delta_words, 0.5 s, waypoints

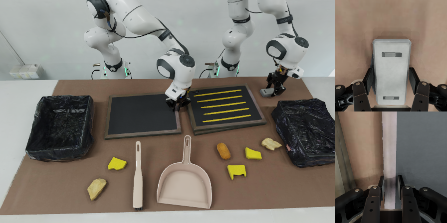R 49 859 663, -9 100 1, -99 -9 -9, 25. L 629 873 808, 0 100 0, 17 0 -99, 61. Camera 889, 0 80 60, 100 0 0

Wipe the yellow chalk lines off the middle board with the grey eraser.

R left 7 up 3 near 3 tipnear 1 ccw 1 tipleft 1 close 24 L right 2 up 3 tipaway 0 close 44
